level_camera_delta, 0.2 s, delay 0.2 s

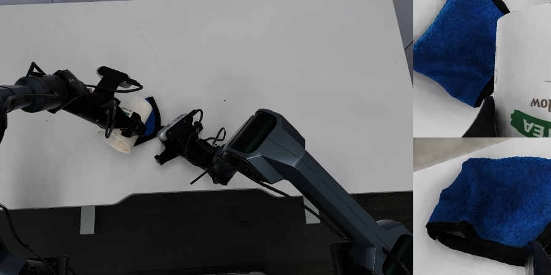R -115 924 313, -69 50 53, 68 19 71, 15. L -181 826 299, 37 93 4, 84 -31 -44, 72. Camera 942, 0 95 31, 100 0 0

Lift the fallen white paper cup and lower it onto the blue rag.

R485507488499499498499 L500500500500500500490
